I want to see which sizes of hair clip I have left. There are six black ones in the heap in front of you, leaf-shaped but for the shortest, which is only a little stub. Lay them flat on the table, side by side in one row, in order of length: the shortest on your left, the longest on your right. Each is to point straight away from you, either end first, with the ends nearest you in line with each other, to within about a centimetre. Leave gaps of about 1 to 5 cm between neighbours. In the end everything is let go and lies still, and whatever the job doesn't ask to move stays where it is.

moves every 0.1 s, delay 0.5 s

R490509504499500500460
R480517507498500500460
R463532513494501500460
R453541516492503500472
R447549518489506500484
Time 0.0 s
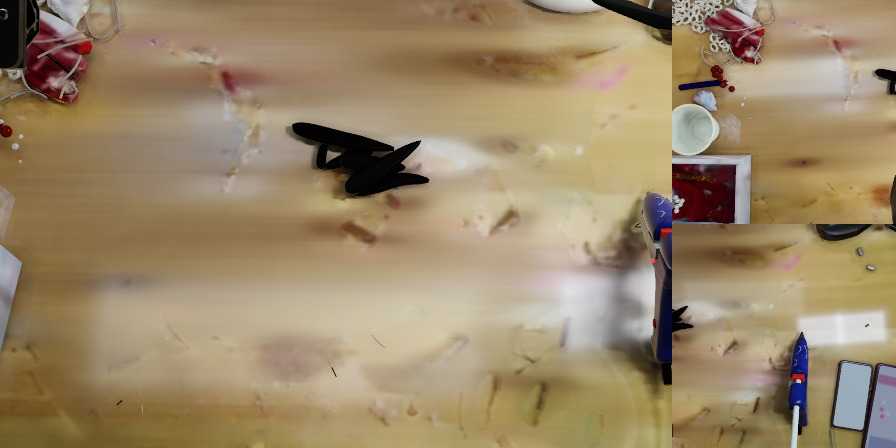C565 R554597323501587550600500499098 L443597325501588547600501496098

R448553520486508499500
R448554521485509498500
R448554522486509498500
R447554521487509499500
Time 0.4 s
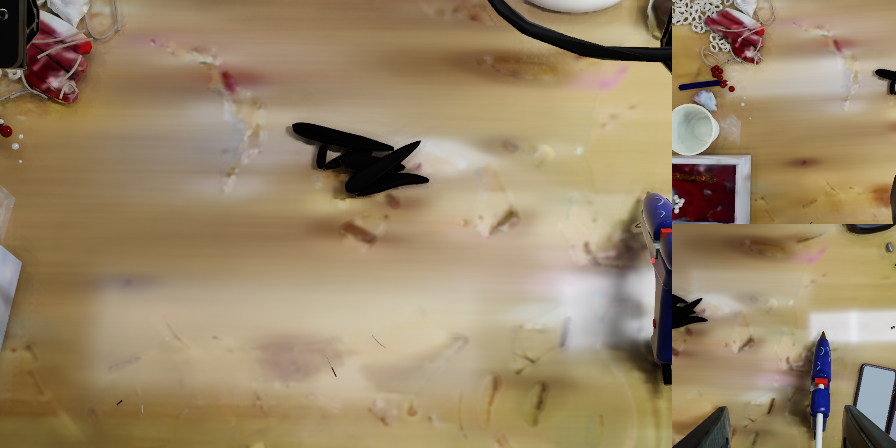C565 R542606326497589545600500506035 L443597325501588547600501496098

R447552522489508499500
R451544522492507500500
R454537523496506501500
R465524519499505501500
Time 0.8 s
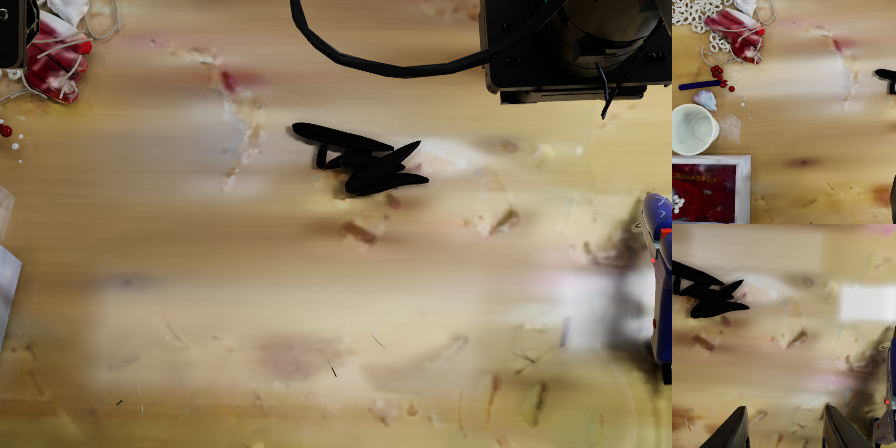C565 R522626333499596527600500506033 L443597325501588547600501496098

R472515516501504502500
R482504512502504502500
R487497510503503502500
R491495508503502502500
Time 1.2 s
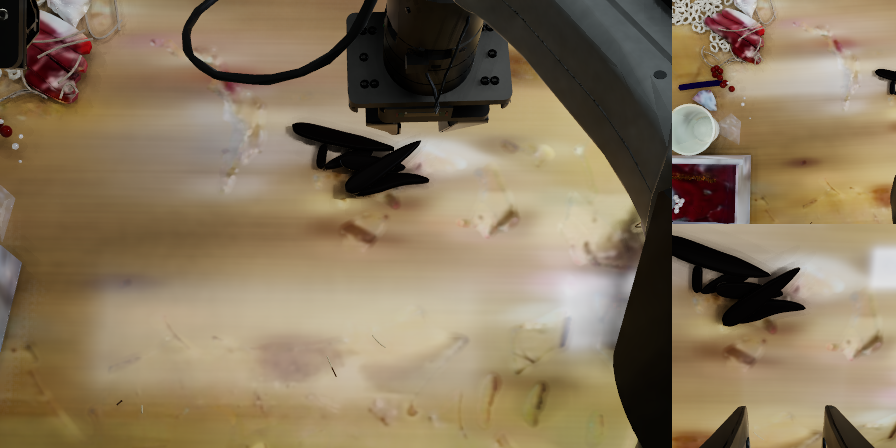C565 R506645338502599511600497502033 L443597325501588547600501496098

R492495508503501502500
R492496507503501502500
R492496507503501502500
R493497505
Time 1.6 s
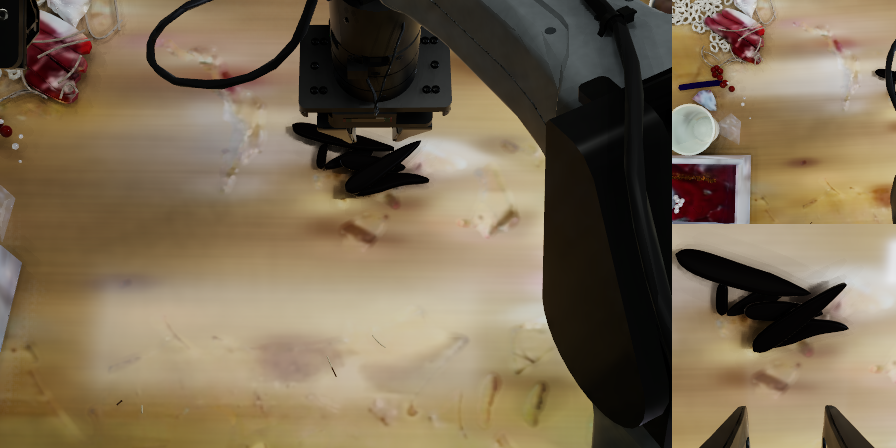C565 R501650340503600509600497500033 L443597325501588547600501496098

R496498503
R498499502
hold
hold
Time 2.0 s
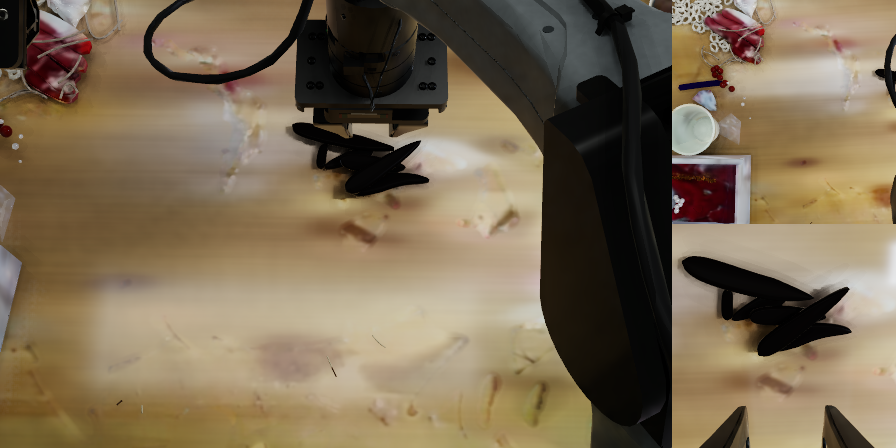C565 R500650341502599511600498499033 L443597325501588547600501496098

hold
hold
R494507507499486499500
R488513513499473498500
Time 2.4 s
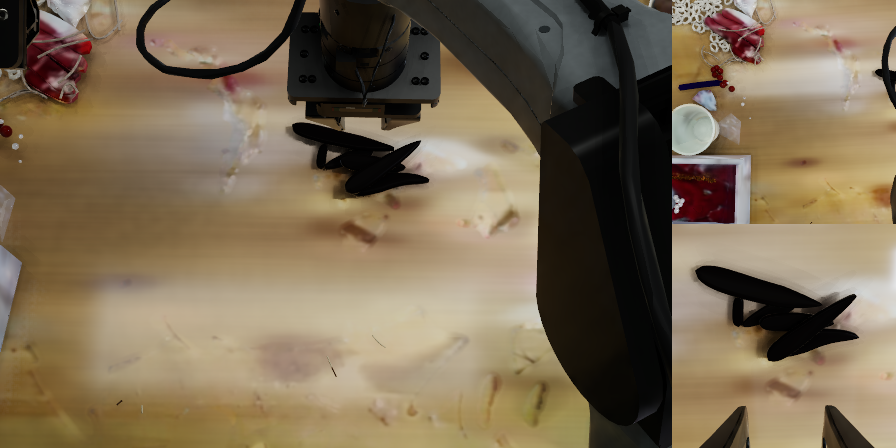C565 R499649341502599512600499498033 L443597325501588547600501496098

R484519516498456497500
R484520515497445496500
R483518516498438496500
R483517516498435496500
R483520515498433496500
R483523514497433496500
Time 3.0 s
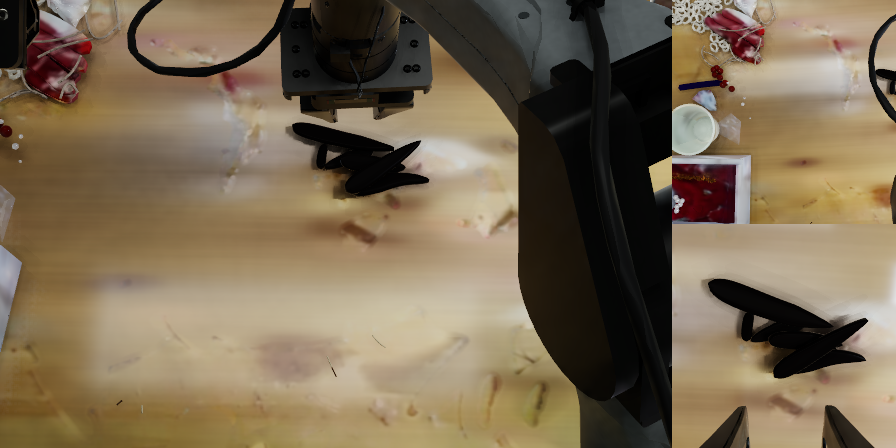C565 R497653345501599511599497516033 L443597325501588547600501496098

R489525507497448496500
R493525502497463498500
R497515497497478499500
R498507498498487500500
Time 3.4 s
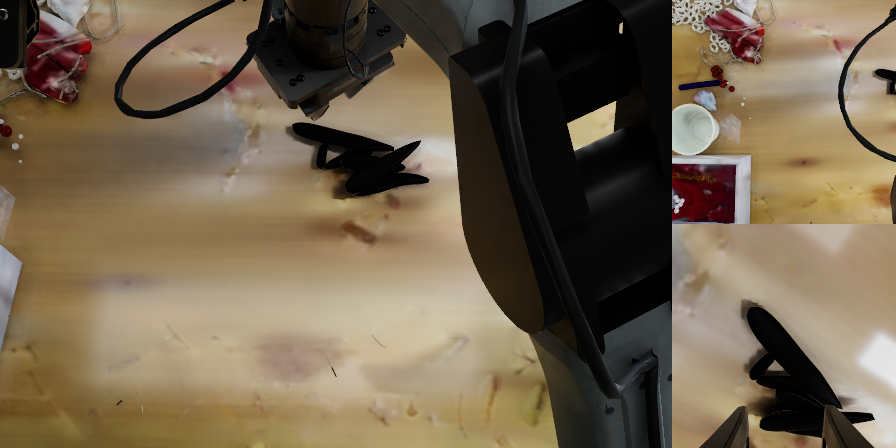C565 R491659352498599510573495568033 L443597325501588547600501496098

R499503498499493500500
R499501498499496500500
R499502497499497500500
R499502497499497500500
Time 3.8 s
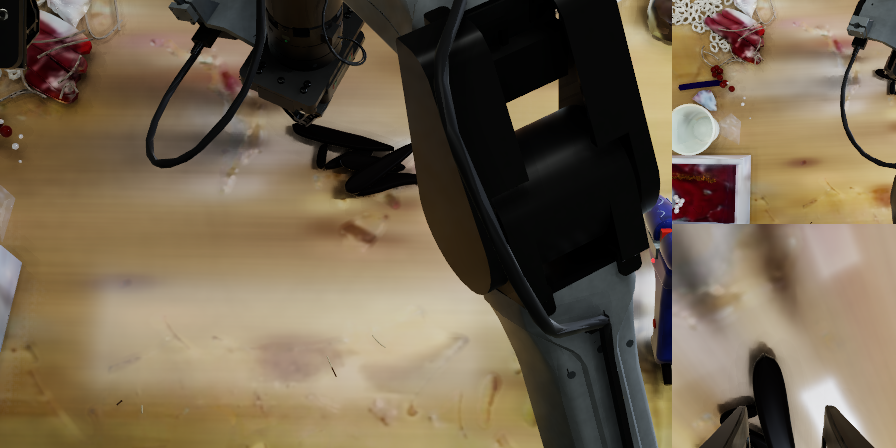C565 R488667355498600506539495592033 L443597325501588547600501496098

R499502497
R500502498
R500502498
R501502498
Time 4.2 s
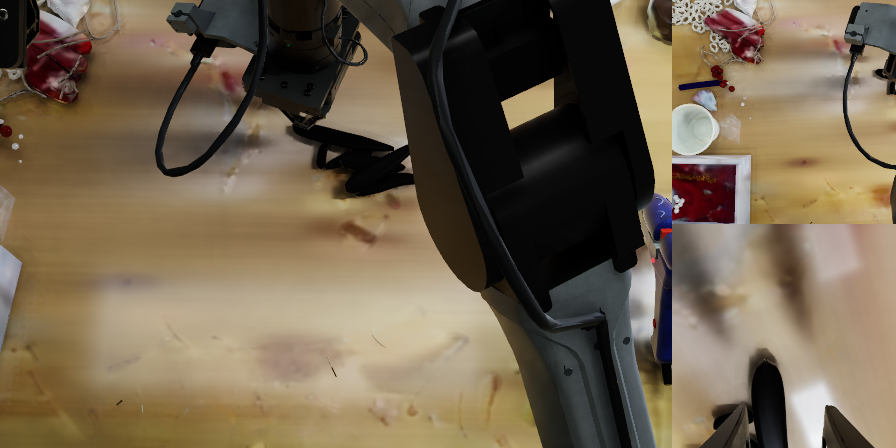C565 R488667355498600506535495594033 L443597325501588547600501496098

R501501499
hold
hold
hold
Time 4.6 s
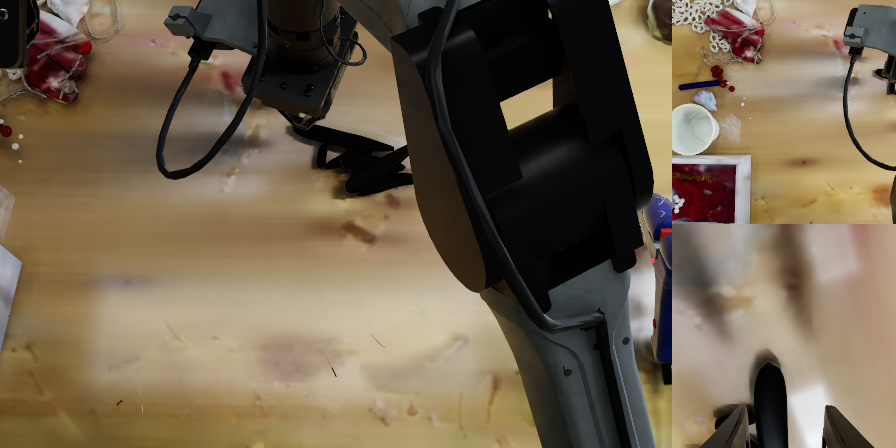C565 R488667355497600506533495594033 L443597325501588547600501496098

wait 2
R501505497498501499500
R501509495497501499500
R501513495496501499500
R502514495496501498500
R502514495496501498500
R502513496497501498500
R501507497
R501503498
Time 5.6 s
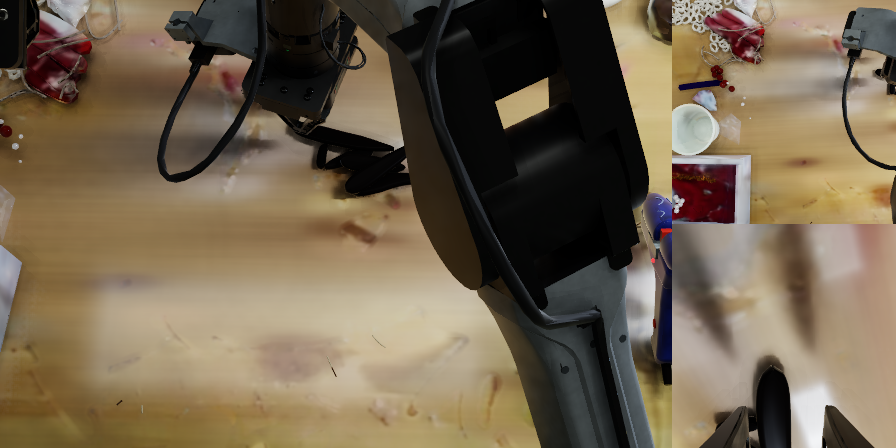C565 R488669354498600504533497595033 L443597325501588547600501496098

R501501498
hold
R501501498
R501501498
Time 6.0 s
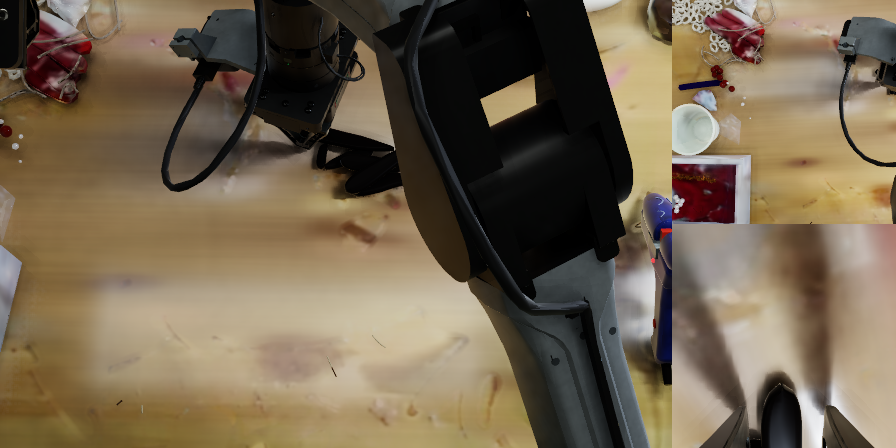C565 R488673353500600500532500595033 L443597325501588547600501496098

R501501498
R501501498
R501501498
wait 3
R500499500500500500479
R500499500500500500479
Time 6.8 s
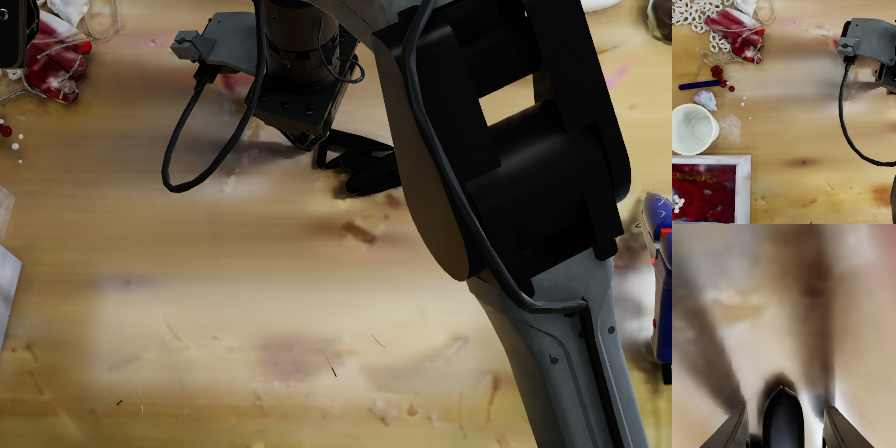C565 R489674353500600500533500594033 L443597325501588547600501496098

R500499500500500500490
hold
hold
hold
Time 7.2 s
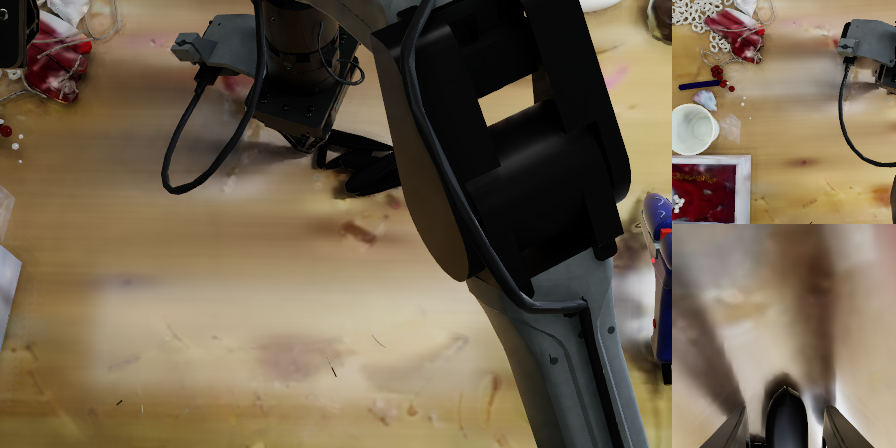C565 R489674352500600500533500594022 L443597325501588547600501496098

R500499500500500500506
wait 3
R498487503503500502500
R497475506506499503500
R507461497505508503500
R517447488505518503500
R533453478504534502500
R544468474505547502500
R553486472502557501500
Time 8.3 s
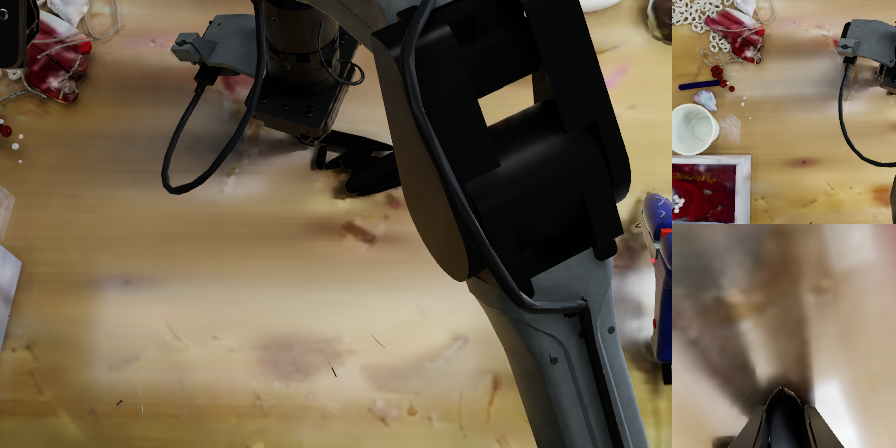C565 R489674352500600500533500594016 L443597325501588547600501496098

R554494473501562501500
R552494473502563501500
R551492473503563501500
R547500476503558501500
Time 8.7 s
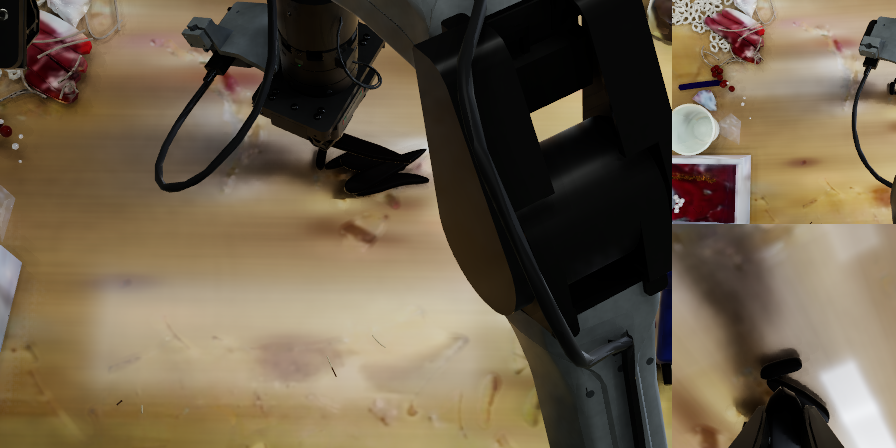C565 R496663343500600500554500584016 L443597325501588547600501496098

R543510479503553501500
R527519488503537501500
R514520496502524501500
R504514503503512501500
